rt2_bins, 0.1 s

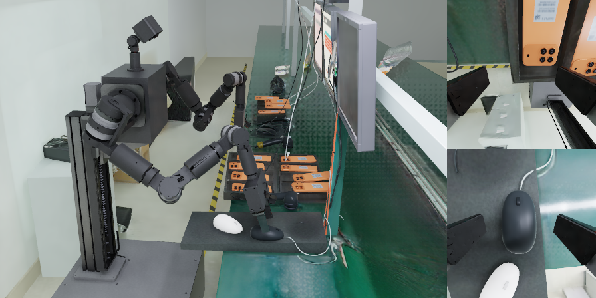R 525 -384 89, 30 -3 -95, -9 -100 1, 86. L 373 413 99, -1 -2 -100, 1 -100 2, 86. Camera 534 -1775 846, -10 93 -34, 99 11 0

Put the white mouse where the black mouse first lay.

0 128 128 129 128 128 128 1 128 128 128 128 128 128 0
